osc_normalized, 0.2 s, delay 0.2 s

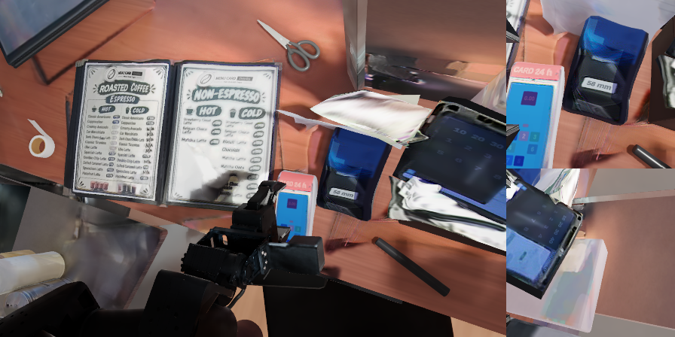R 183 -325 284, 95 13 -28, 15 -99 4, 107. L 305 70 110, 35 -32 -88, -91 10 -40, 78. Camera 291 -59 871, 11 22 -97, -12 -97 -23

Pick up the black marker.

[0.000, 0.000, 0.000, 0.000, -0.001, -0.004, -1.00, -0.209, -0.287, -0.028, 0.059, 0.096, -0.245, -0.47]
